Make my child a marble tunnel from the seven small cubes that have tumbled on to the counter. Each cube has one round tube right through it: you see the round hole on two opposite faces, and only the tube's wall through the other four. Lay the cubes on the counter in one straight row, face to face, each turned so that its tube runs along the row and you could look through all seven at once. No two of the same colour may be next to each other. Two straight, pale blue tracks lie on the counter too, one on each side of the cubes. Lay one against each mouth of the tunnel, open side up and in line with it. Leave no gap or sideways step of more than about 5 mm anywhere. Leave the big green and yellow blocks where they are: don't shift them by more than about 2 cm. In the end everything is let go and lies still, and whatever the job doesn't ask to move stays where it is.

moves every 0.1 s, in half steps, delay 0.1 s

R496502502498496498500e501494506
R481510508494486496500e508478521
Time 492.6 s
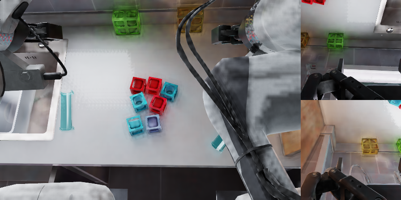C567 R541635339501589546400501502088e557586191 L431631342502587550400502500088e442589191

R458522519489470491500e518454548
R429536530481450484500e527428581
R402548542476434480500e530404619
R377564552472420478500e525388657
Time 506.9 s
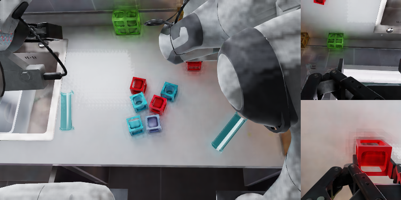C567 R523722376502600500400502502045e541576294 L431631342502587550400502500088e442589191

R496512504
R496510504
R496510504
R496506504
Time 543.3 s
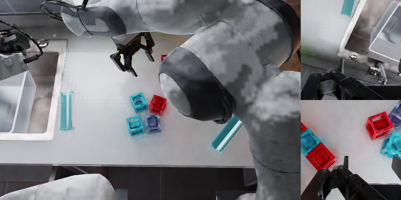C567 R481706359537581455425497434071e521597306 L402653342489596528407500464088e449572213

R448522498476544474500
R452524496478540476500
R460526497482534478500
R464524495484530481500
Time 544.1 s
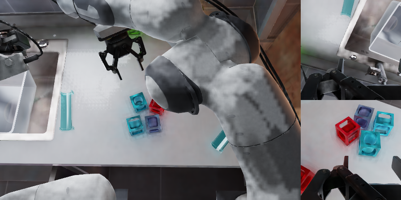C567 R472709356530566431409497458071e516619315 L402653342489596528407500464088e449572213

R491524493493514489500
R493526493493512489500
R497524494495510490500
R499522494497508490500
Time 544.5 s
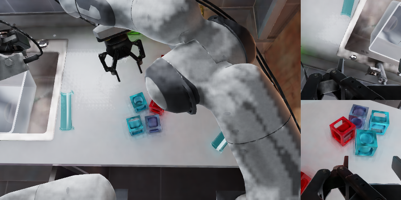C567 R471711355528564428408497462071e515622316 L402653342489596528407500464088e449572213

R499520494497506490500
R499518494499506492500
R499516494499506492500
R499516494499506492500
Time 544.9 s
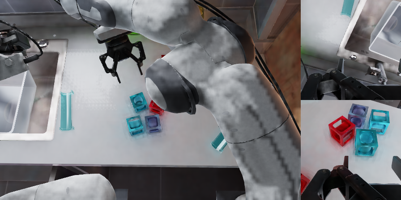C567 R471713354527563428408497462071e515624317 L402653342489596528407500464088e449572213

R498516496499506492500
R498516496499506492500
R498516496499506492500
R498516496499506492500
R498514498499504492500
R498508500501502494500
hold
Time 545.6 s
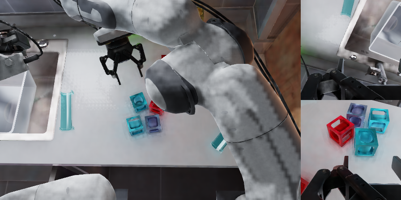C567 R471715353527562427406500465071e515625317 L402653342489596528407500464088e449572213

hold
R498494500
R500496500
hold
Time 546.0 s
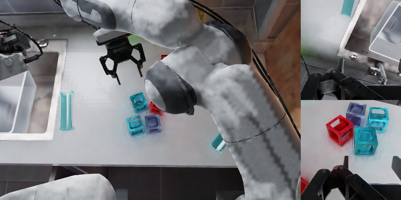C567 R470714354528562427406500465071e515627317 L402653342489596528407500464088e449572213

hold
R504502498
R504502500
R504502500
R504502500
R504500500
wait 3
R510514481
R519530463
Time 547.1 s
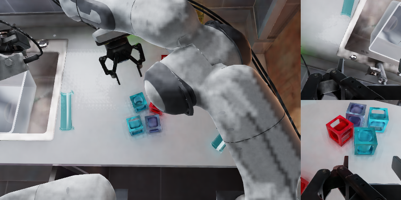C567 R470715353528562427406501465071e515626317 L402653342489596528407500464088e449572213

R525546444
R530550430
R532540430
R530528434
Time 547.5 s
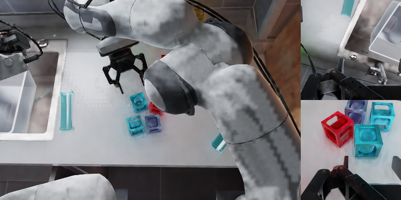C567 R473724346529561426406502465071e515622316 L402653342489596528407500464088e449572213

R522510454
R516496471501498506500
R509488485501498506500
R505488490501498506500
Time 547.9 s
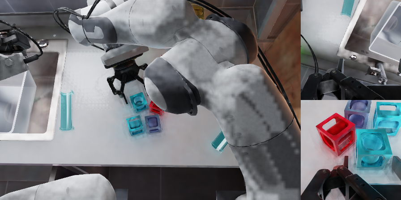C567 R475727341530561426406503465071e515618315 L402653342489596528407500464088e449572213

R502490494501498508500
R502492494501498508500
R502492494501498506460
R502494494500500504460
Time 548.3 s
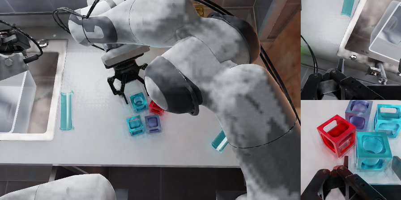C567 R476726341529562427407501464067e516616314 L402653342489596528407500464088e449572213

R502496496500500502460
R500500498500502502460
R498502500498502500460
R498504500498502500460
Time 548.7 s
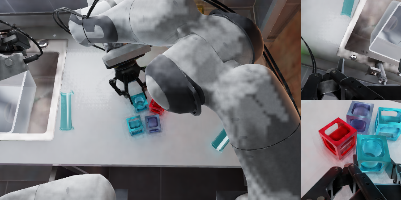C567 R476725340529562427407501463045e516614314 L402653342489596528407500464088e449572213

R496504502498502500460
R496504502498502500460
R496504502
R496504502
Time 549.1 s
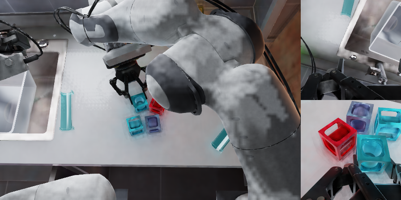C567 R476725340528562427407500464045e516613314 L402653342489596528407500464088e449572213

R498504502
R498504502
R498478502
R498454502500498500490
R499436512512490505490
R500424522523480510490
R504430528535472515490
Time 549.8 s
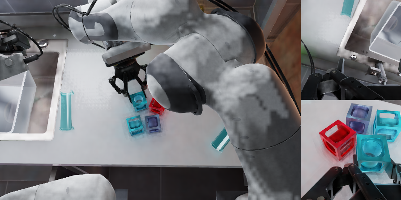C567 R475721342528564429407499463045e517610312 L402653342489596528407500464088e449572213

R510444529543464518490
R516460521545460518490
R521472518542460520490
R523480516540460521490
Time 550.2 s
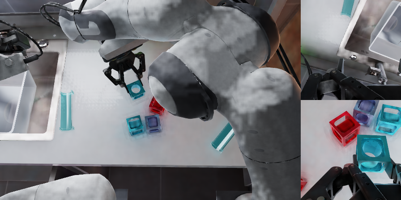C567 R473715349529580448414498449045e519599306 L402653342489596528407500464088e449572213

R525482516540460523490
R527482518540460525490
R525480518538460527490
R523476516538460529490
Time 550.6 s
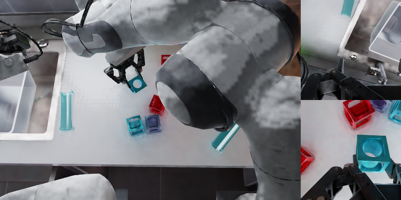C567 R474716355525592468424498435045e522589300 L402653342489596528407500464088e449572213

R523476516535460531490
R525476518534460531490
R525476518533458533490
R523476518531458535490
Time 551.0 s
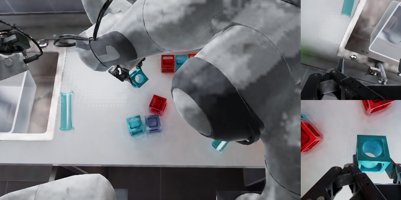C567 R474715360513598487436498423045e528581294 L402653342489596528407500464088e449572213

R519474516529458537490
R517474513527460536490
R513474513525460538490
R511474513523462540490
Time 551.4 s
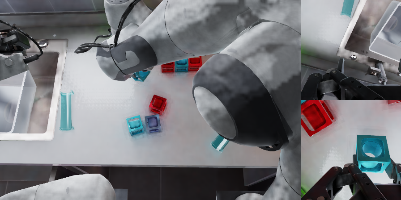C567 R475714365495600501451498413045e534577292 L402653342489596528407500464088e449572213

R509474515523462540490
R509476517523462540490
R508476519521460540490
R510480521521460540490
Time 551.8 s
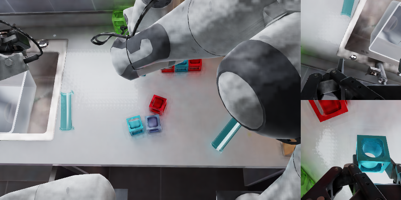C567 R475712369472596506467497406045e543576294 L402653342489596528407500464088e449572213

R510486525519462542490
R512496529516462544490
R513506531514462543490
R522522530513466539490
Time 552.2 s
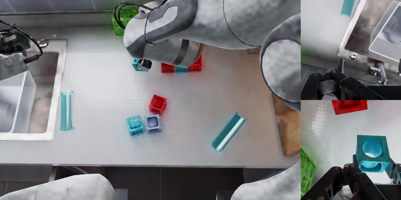C567 R479711372452588505484497401045e557578299 L402653342489596528407500464088e449572213

R524528528509472535490
R516528523508478529490
R509524517506486521490
R503518510505490512490
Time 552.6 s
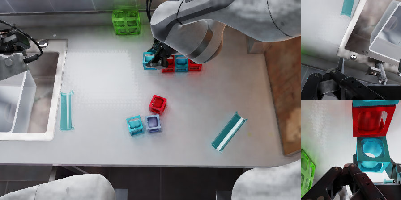C567 R485716375440580502494498400045e571585306 L402653342489596528407500464088e449572213

R500510504505492506490
R500506504506492502490
R502504504506494501490
R504502504506494501490
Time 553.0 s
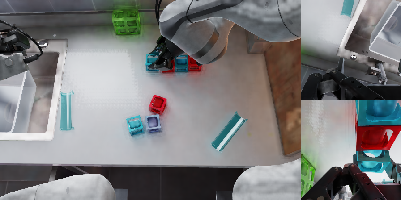C567 R486719375438578501495497400045e575589309 L402653342489596528407500464088e449572213

R504500504506494501490
R501498506506494501490
R500498504506494501490
R498496504506494501490
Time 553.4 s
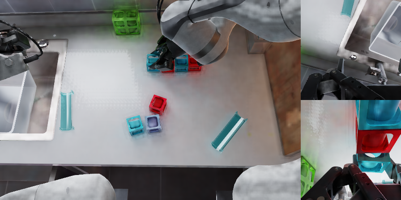C567 R487720375438578501495498400045e576590309 L402653342489596528407500464088e449572213

R498496504506494501490
R498496504504496500490
R502498504
R506502502
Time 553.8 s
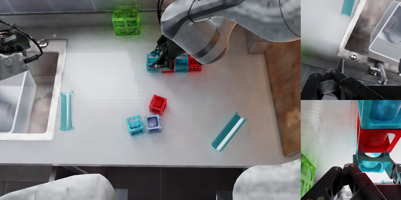C567 R487719375437578501497499400045e576590309 L402653342489596528407500464088e449572213

R510504501
R510506499
R508506499
R504504496
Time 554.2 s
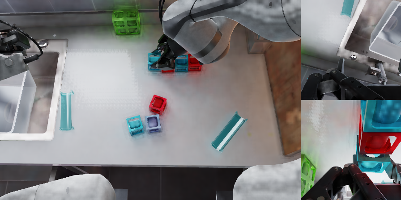C567 R488720376437578502497500400045e577590309 L402653342489596528407500464088e449572213

R502504496
R500502496
hold
hold
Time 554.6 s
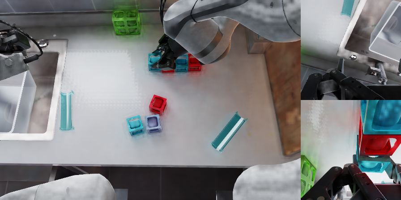C567 R488720376437578502497500400045e577590309 L402653342489596528407500464088e449572213

hold
hold
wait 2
R502500498500500498526
R502500498500500498526
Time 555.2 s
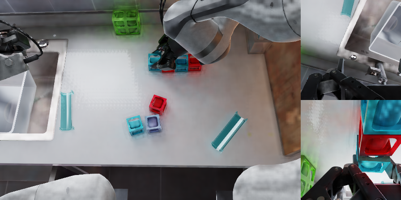C567 R488720376437578502498500400045e577590309 L402653342489596528407500464088e449572213

R502500498500500498526
R502500498500502498518
R502500498500502498509
hold
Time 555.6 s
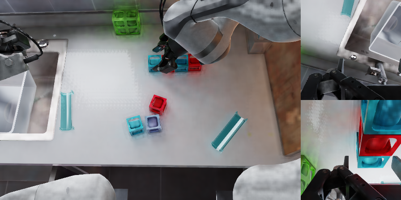C567 R488720376437578502498500400071e577590309 L402653342489596528407500464088e449572213

hold
hold
hold
hold
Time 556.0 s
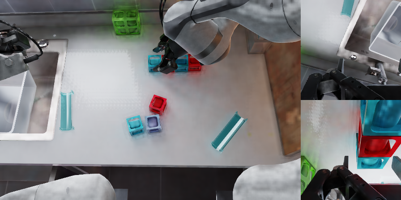C567 R489720376438578502497500400071e577590309 L402653342489596528407500464088e449572213

hold
hold
R508476499
R518452500
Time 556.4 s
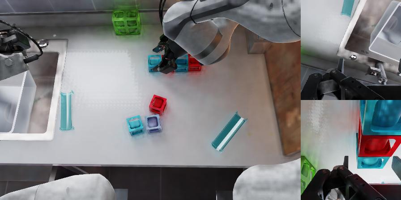C567 R488720376438578502497500400071e577589308 L402653342489596528407500464088e449572213

R525428486499488494500
R535414469499478488500
R530432452500466480500
R525454440500458474500
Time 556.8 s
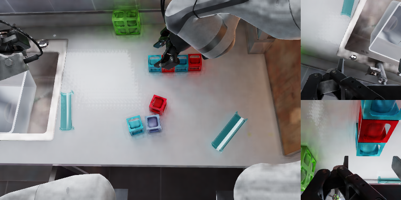C567 R491710374440580498504501400071e575583303 L402653342489596528407500464088e449572213

R516478433503454470500
R510494435503452470500
R507500438505450470500
R507502442507450470500
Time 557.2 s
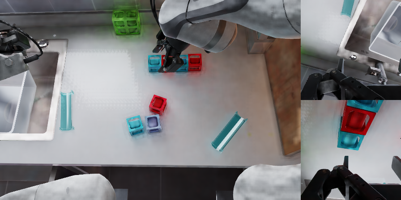C567 R491708365453587487528501404071e568576296 L402653342489596528407500464088e449572213

R509500445510450473500
R511500445510452473500
R511498445512450473500
R513498447514450475500
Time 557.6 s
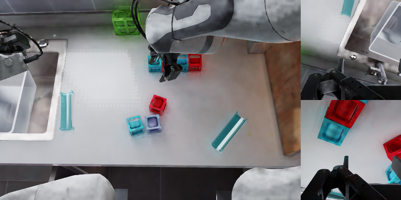C567 R491709356469593483550501413071e562573292 L402653342489596528407500464088e449572213

R511498447516448475500
R512498449518446477500
R512498449520446480500
R512498449520444480500
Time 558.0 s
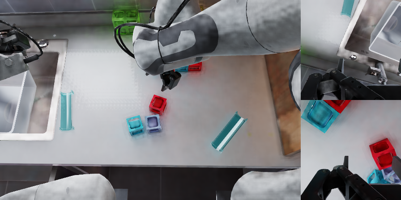C567 R491710348484597484569500427071e556570286 L402653342489596528407500464088e449572213

R510498455521448484500
R505500460521450486500
R503502468519458490500
R502506474517462491500
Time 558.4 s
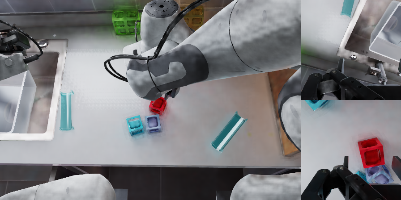C567 R492710340495599491583499444071e551567280 L402653342489596528407500464088e449572213

R502508480514468495500
R499510486512472497500
R499512490510476499500
R497512494508480499500
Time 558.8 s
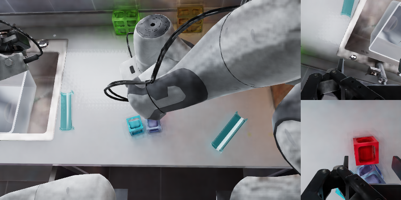C567 R492712337499600497589499454071e549566277 L402653342489596528407500464088e449572213

R496514498506484501500
R496516502506488501500
R494512503504492502500
R490512503502494502500
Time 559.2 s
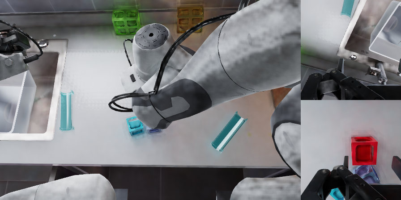C567 R493714335501600500592499460071e549566277 L402653342489596528407500464088e449572213

R488514503
R488514505
R486516505
R486516505
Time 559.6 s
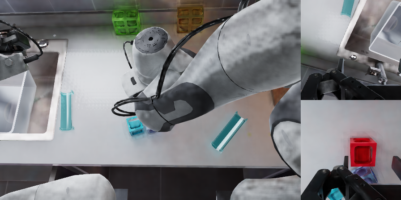C567 R494715335502600501592499461071e549566277 L402653342489596528407500464088e449572213

R484516505
R484514505
R484510505
R484508505
